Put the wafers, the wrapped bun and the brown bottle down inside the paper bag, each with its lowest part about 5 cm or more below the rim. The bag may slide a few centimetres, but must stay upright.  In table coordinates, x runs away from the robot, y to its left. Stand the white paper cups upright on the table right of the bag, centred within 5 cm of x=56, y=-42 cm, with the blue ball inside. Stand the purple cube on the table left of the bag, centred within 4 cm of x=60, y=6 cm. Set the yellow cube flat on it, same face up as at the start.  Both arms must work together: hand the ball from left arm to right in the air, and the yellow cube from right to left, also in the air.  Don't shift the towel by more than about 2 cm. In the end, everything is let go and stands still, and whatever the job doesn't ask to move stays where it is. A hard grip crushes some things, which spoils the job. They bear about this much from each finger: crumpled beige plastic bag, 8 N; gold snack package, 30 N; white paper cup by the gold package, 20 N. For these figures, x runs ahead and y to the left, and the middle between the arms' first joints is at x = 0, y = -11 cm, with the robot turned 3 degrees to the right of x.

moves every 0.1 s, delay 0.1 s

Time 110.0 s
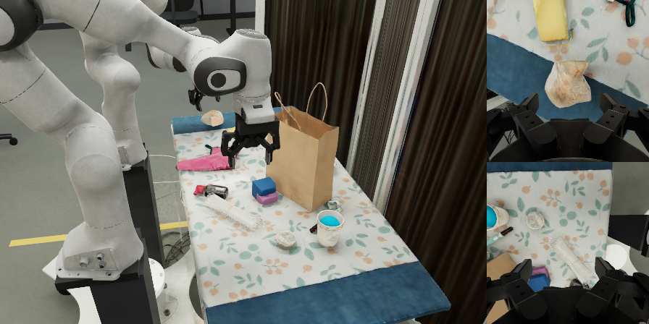C533 R505643461500600500403500477085e396538431 L465680629517598512421521442084e401536572

L505502501
L503501501
hold
hold
hold
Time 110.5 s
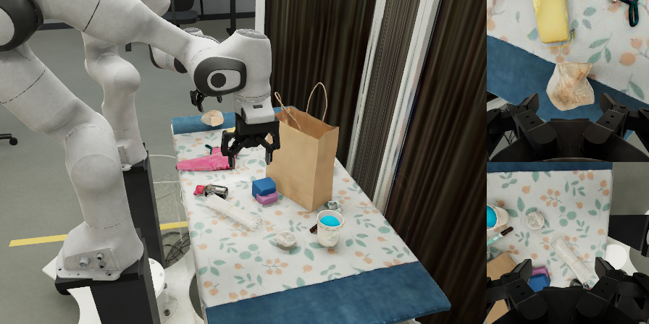C533 R505643461500600500403500477085e396538431 L467681630517598512421520443084e403537574

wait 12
L502509501501495499500
L505519504502491498500
L505525504501491498500
L504531503500493499500
L503531502499496500500
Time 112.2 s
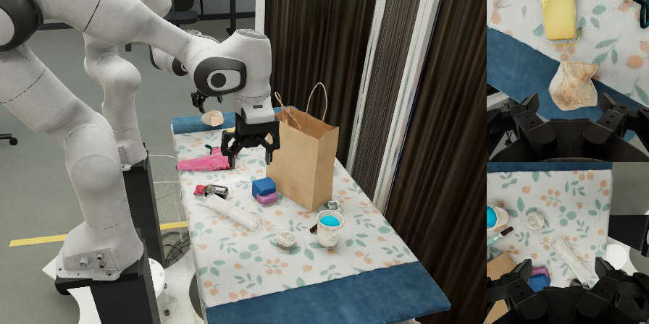C533 R505643461500600500403500477085e396538431 L468683631518597515425524438084e405537575

L504528503499497501500
L505525504
L507522505
L508521506
L507521507
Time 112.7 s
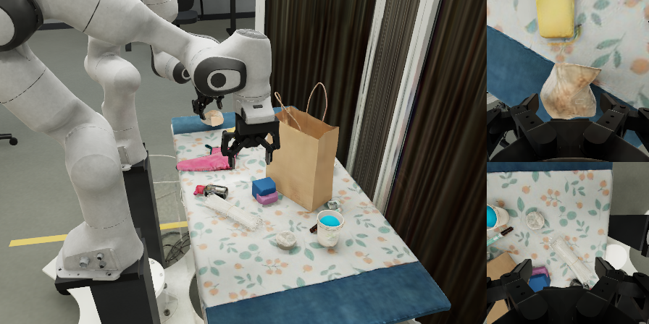C533 R505643461500600500403500477085e396538431 L468690630518597515427523436084e412540582

L506518506
L505518506
L505518506
L505518506
L503517504499499501500
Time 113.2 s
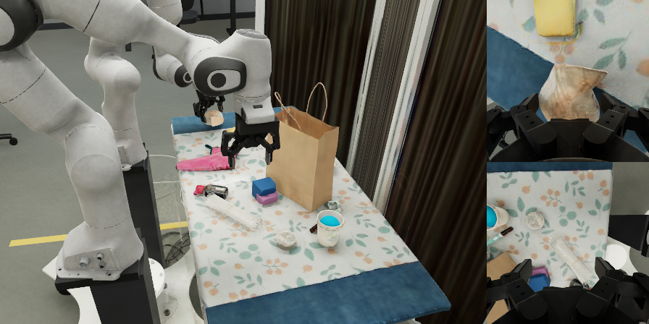C533 R505643461500600500403500477085e396538431 L469694631518597515427523436084e416542585

L500516502498499502500
L500513502
L501510503
L502509504
L502509503
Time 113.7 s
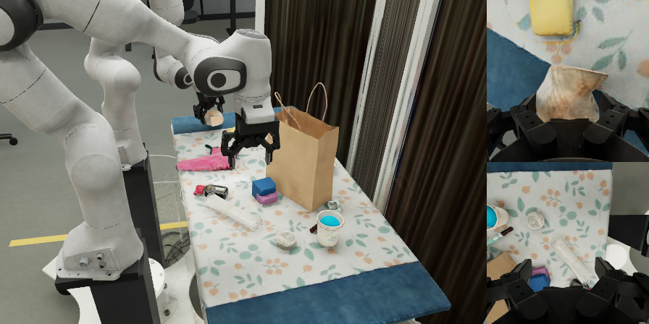C533 R505643461500600500403500477085e396538431 L468696630517598514427522435084e418543587

L502509503
L502509503
L502508503
L502506503
L501504503
L500501502
L499499501
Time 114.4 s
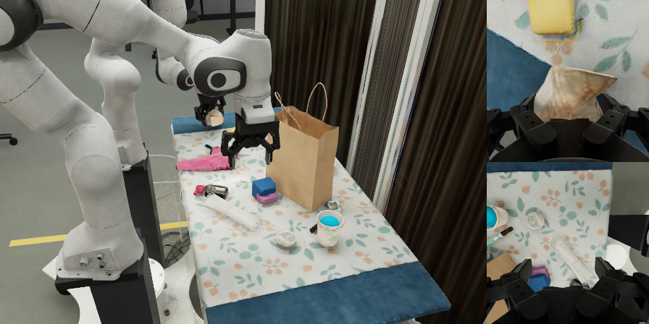C533 R505643461500600500403500477085e396538431 L469699631516598513427521435084e420544589

L499497500
L498497500
L498497500
L499497500
L499497500
L499497500
L499497499
L499497499
L500497499
L500497499
L499497499
L499497499
L499498498
